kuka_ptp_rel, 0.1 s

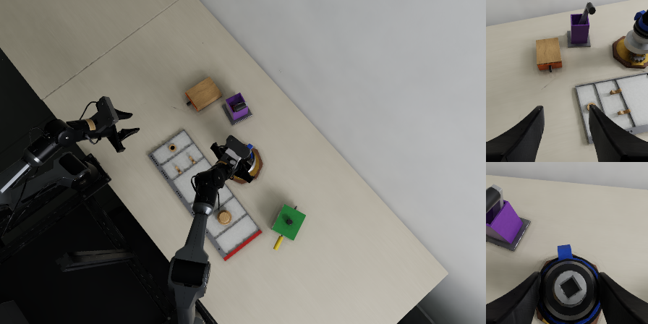R joints 43 121 -94 -37 37 56, 447 11 146, 63 11 -77, 17 -99 0, 55. L joints 10 44 -31 -25 39 36, 229 284 227, 73 -14 -67, -20 -98 -1, 45. Camera 278 -204 1387, 12 16 -98, 79 -61 0

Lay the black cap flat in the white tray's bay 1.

R: PTP_REL {A1 0.00, A2 -0.03, A3 0.05, A4 -0.03, A5 -0.02, A6 0.07}
R: GRIP(49.9)
L: GRIP(45.6)
